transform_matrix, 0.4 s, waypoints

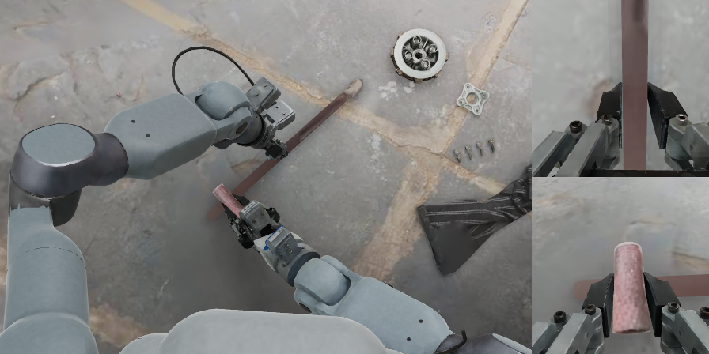R 340 95 38, 56 61 -56, 72 -69 -2, 26. L 454 -3 16, 1 -36 -93, -67 -69 26, 20. Camera 104 8 1442, 20 1 -98, 6 -100 0
right matrix: 0.398 0.724 0.563 0.340 0.397 -0.689 0.606 0.095 0.827 -0.017 -0.562 0.038; gripper: 0.026
left matrix: 0.743 -0.669 0.008 0.454 -0.621 -0.694 -0.363 -0.003 0.249 0.265 -0.932 0.016; gripper: 0.020

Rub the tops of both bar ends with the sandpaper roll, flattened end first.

right matrix: 0.397 0.718 0.571 0.357 0.410 -0.696 0.590 0.074 0.821 0.000 -0.571 0.032; gripper: 0.000
left matrix: 0.738 -0.675 0.009 0.454 -0.629 -0.693 -0.351 0.001 0.244 0.253 -0.936 0.014; gripper: 0.000
